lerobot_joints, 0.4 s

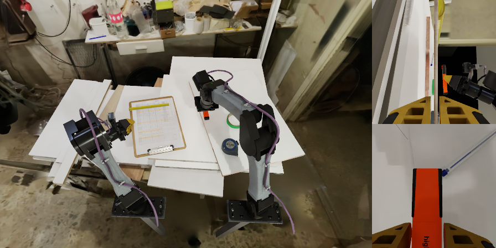R joints 28 118 98 -48 10 17, 441 -31 101, 41 1 -91, 14 -99 5, 24. L joints 39 118 42 37 85 -50, 358 312 70, 68 -73 -5, 2 -5 100, 3. Camera -162 37 849, 56 2 -83, 4 -100 0
{"right_j1.pos": 27.6, "right_j2.pos": 118.0, "right_j3.pos": 97.8, "right_j4.pos": -47.8, "right_j5.pos": 10.4, "right_j6.pos": 17.3, "right_grip.pos": 26, "left_j1.pos": 39.4, "left_j2.pos": 118.1, "left_j3.pos": 41.7, "left_j4.pos": 37.4, "left_j5.pos": 85.2, "left_j6.pos": -49.6, "left_grip.pos": 4}

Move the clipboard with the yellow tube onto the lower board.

{"right_j1.pos": 23.8, "right_j2.pos": 109.2, "right_j3.pos": 81.4, "right_j4.pos": -37.2, "right_j5.pos": 8.0, "right_j6.pos": 12.6, "right_grip.pos": 0, "left_j1.pos": 45.5, "left_j2.pos": 123.3, "left_j3.pos": 50.1, "left_j4.pos": 33.8, "left_j5.pos": 85.7, "left_j6.pos": -51.4, "left_grip.pos": 0}
